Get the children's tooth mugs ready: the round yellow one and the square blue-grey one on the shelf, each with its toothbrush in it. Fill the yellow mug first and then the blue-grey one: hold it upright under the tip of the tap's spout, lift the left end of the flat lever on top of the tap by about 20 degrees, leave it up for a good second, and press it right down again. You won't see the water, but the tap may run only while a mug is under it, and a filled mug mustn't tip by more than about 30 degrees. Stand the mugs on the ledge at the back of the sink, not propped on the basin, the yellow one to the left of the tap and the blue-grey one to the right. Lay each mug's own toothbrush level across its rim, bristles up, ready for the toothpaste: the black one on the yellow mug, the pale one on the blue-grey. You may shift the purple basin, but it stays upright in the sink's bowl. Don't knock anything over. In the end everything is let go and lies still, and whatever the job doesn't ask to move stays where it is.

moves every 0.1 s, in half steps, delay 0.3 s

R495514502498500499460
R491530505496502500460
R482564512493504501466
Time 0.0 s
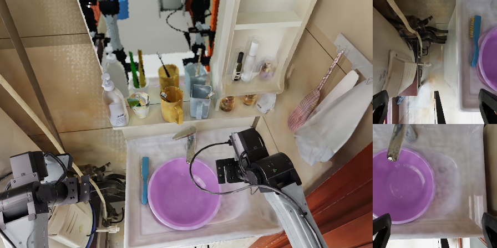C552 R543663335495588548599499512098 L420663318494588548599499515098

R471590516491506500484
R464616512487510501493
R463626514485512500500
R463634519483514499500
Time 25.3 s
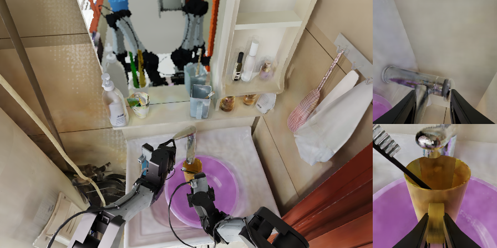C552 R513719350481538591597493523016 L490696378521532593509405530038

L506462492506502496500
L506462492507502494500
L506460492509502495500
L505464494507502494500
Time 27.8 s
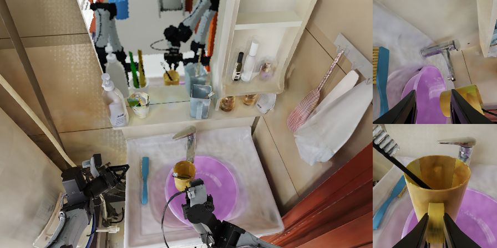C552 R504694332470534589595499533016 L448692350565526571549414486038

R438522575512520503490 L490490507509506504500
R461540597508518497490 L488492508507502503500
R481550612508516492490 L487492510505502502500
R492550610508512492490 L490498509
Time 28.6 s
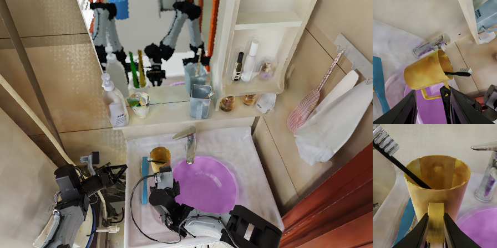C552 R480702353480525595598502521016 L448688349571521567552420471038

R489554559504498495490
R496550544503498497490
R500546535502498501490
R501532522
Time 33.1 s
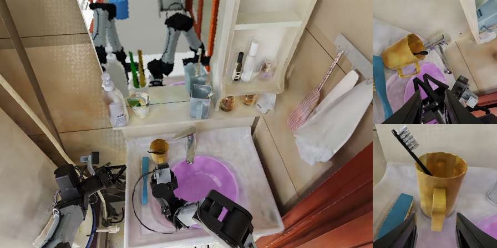C552 R478716363478521595597497524043 L447689349571522567552419471026

R575366455497500507500 L539520511497454512500
R574366472496504509500 L546520514496440514500
R569368487496506509500 L536522523496428514500
R565356522499516513500 L525526527495420515500
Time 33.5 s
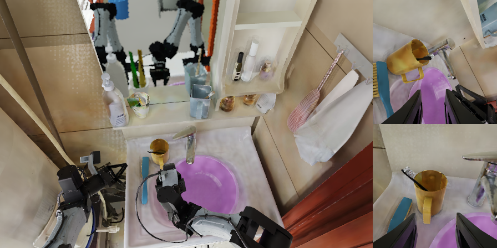C552 R487695352478525594597494525043 L449689351565523573557422473026

R561338545503524517500 L515526526497414516500
R561338560505530518500 L506524525501410518500
R564344563505534518500 L498522523502406521500
R563358565504536515500 L494530524500404520500
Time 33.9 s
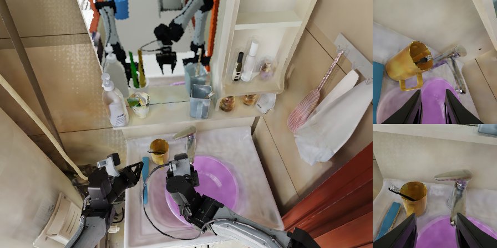C552 R497680350482531593597491521043 L461691354547527584567427487026

R560380566504538511500 L491518525504404521500
R548412554503532508500 L494502524508406521500
R539432539503526508500 L497498516511408520500
R526460520504518506500 L496496509512414518500
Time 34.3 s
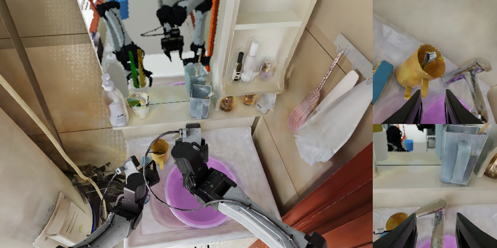C552 R507652362498531595600496504043 L471698359507533594576437516026

R517478510506512507500 L497494503514420517500
R514490502505508504500 L491486496517436512500
R513494501503508503500 L491482491516452507500
R513494501503508503500 L488482488516468503500
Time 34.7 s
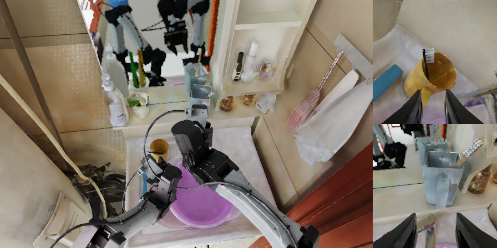C552 R511642368506531595600498494043 L476701363472532591573446542026

R513494501503508503500 L491482490515480500500
R510494502503506503500 L497490488508488501500
R508496501 L500494489505492502500
R504496500 L504496491505494502500
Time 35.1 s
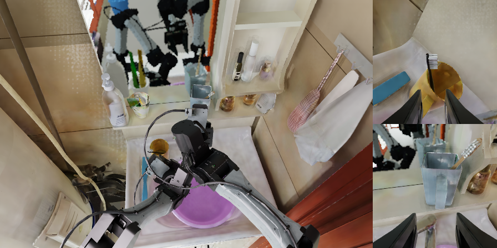C552 R512642368508530595600498493043 L476700365448526581564448557026

L504498491504496502500
L503498493
L500498496
hold
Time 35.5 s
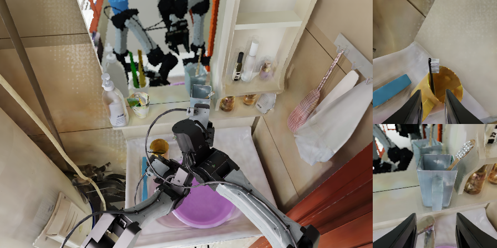C552 R513641368510530595600499490043 L475699364446525580562447558026

hold
hold
hold
L496506509498498499500
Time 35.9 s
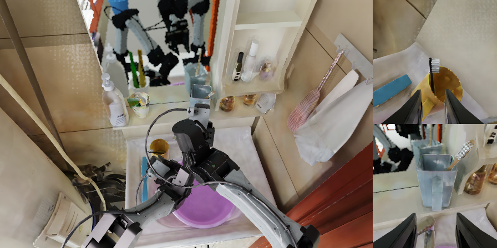C552 R513641368510529595600500490043 L475699364445523580561446558026

L493512521499494497500
L485518533500492496500
L478522539499490493500
L470518537498490495500
L470514537501492494500
L475514532
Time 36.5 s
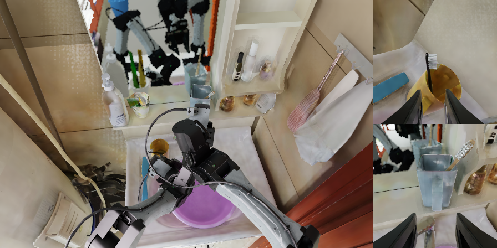C552 R513641368510529595600500490043 L476701366444524579560446559026

L475516532
L477514531
L478512530
L485506524
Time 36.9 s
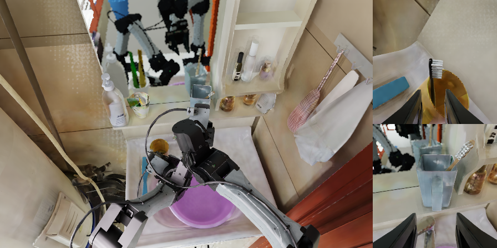C552 R513641368510529595600500490043 L472703370440525576556444562026

L490504517495504502500
L492500514
L492500512
L492500512
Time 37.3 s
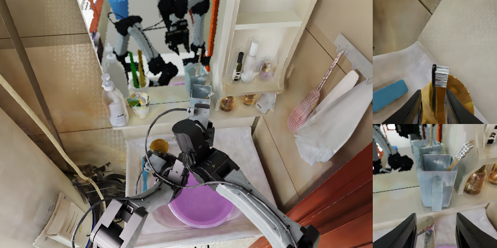C552 R513641368510529595600500490043 L470705373440525576555444562026

L491500511
L491500509
L496502505
hold
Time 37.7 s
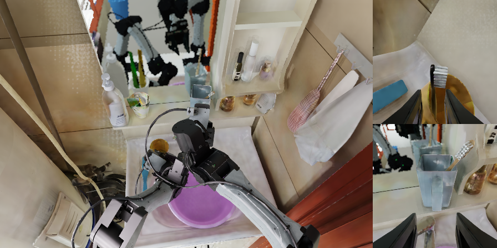C552 R513641368510529595600500490043 L470705374441526576556444562026

hold
hold
hold
hold
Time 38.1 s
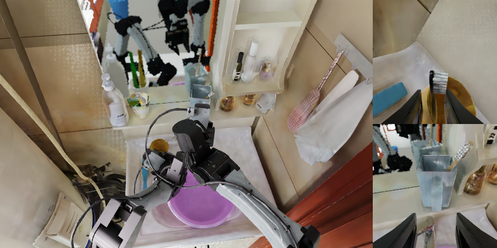C552 R513641368510529595600500490043 L469705375441526577556445562026

L501498503502500501474
L500498504502500501474
L499500502500498500493
hold
L496486498
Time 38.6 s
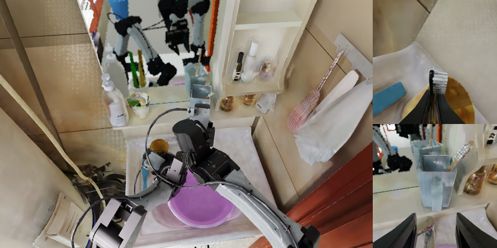C552 R513641368510529595600500490043 L469705375442526577556445561006

L495474496
L493454490
L490434487
L483404475506498496496
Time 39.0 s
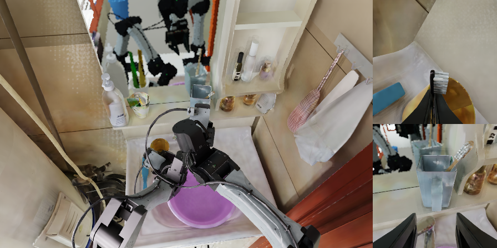C552 R513641368510529595600500490043 L470705375442526577557445561005

L479376469509498495496
L476356465512498492496
L475354463512498492496
L475372463514502489496
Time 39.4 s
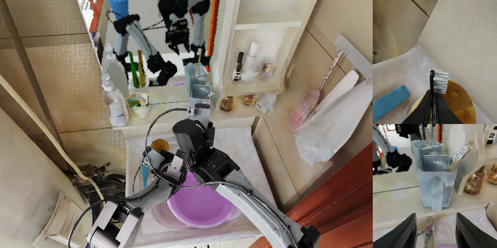C552 R513641368510529595600500490043 L468701373441528575558450564005

L474390464513504486496
L473430468514512478496
L475464472514518469496
L476504474513528460496
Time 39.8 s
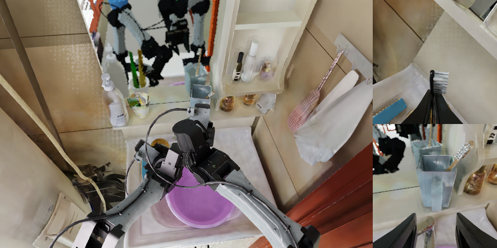C552 R513641368510529595600500490043 L466684369441527576557448563005

L481530478514536454496
L491536485511534457496
L502534490508530462496
L511532496510530463496
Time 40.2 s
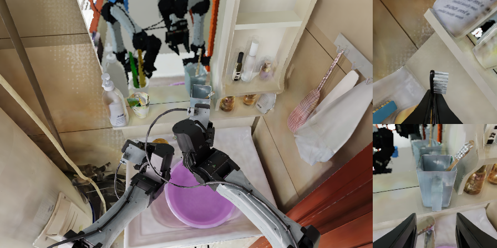C552 R513641368509529595600500490043 L460676366452528584552432552005

L505534498512530459496
L504538502510532458496
L508538508511532457496
L515536507509532460496
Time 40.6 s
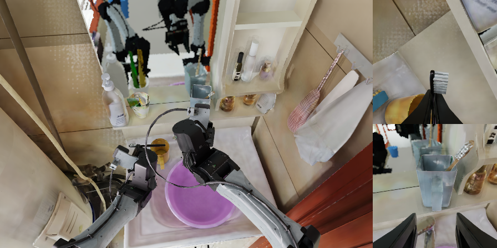C552 R513641368509529595600500490043 L458682367470529591545420541005

L518542508504528467496
L522566519503532464496
L523580528503536458496
L524592535502538455496
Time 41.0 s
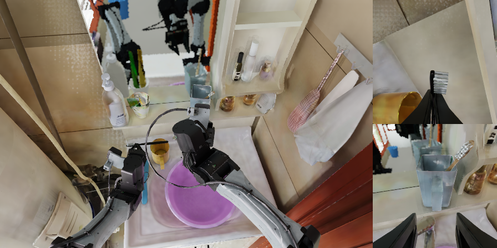C552 R513641368509529595600500490043 L456684370486524596533409527005

L530592535501540454496
L533580524498536460496
L531564514497530468496
L526538505497520477496
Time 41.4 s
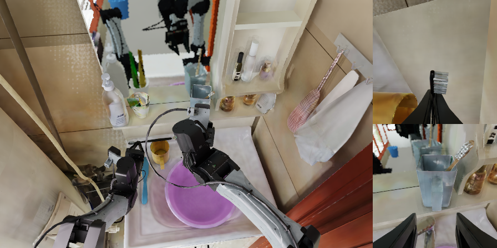C552 R513641368509529595600500490043 L456691377500517599520403516005

L520526500498514484496
L514516498499508488496
L510516498500506491496
L506510496499504493496
